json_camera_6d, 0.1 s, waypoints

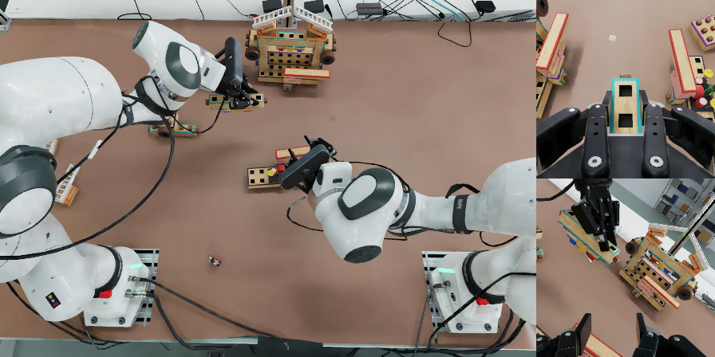R 83 -85 846, -27 -64 72, 76 -60 -26, 51. L -42 -236 939, 66 20 73, 7 94 -32, 32. Camera 1044, -1 -33 -95
{"right": {"position": [0.083, -0.085, 0.846], "rotation": [-0.597, -0.475, -0.646, 0.756, -0.602, -0.257], "gripper": 0.051}, "left": {"position": [-0.042, -0.236, 0.939], "rotation": [0.750, -0.264, -0.607, 0.071, 0.944, -0.322], "gripper": 0.032}}

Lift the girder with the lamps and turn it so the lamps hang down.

{"right": {"position": [0.086, -0.085, 0.842], "rotation": [-0.599, -0.469, -0.648, 0.755, -0.600, -0.264], "gripper": 0.051}, "left": {"position": [-0.042, -0.236, 0.938], "rotation": [0.747, -0.270, -0.608, 0.073, 0.942, -0.328], "gripper": 0.000}}
